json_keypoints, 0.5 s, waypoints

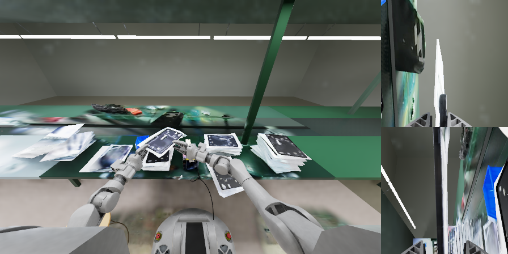R 460 129 201, 52 86 0, 0 0 -100, 33. L 437 310 200, 98 -18 0, 0 0 100, 11. Base. Camera -119 25 672, 87 0 -50, 0 -100 0
{"right": {"points": [398.5, 26.2, 200.5, 460.3, 129.0, 227.5, 460.4, 129.1, 174.2]}, "left": {"points": [319.4, 331.9, 200.0, 437.4, 310.0, 215.2, 437.4, 310.0, 184.3]}, "base": [0.0, 0.0, 0.000]}

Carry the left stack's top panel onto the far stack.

{"right": {"points": [406.9, 42.9, 201.5, 470.0, 144.9, 211.9, 470.0, 145.0, 191.9]}, "left": {"points": [319.3, 331.6, 200.1, 437.4, 310.0, 209.7, 437.3, 310.0, 189.7]}, "base": [-0.1, 0.1, 0.000]}
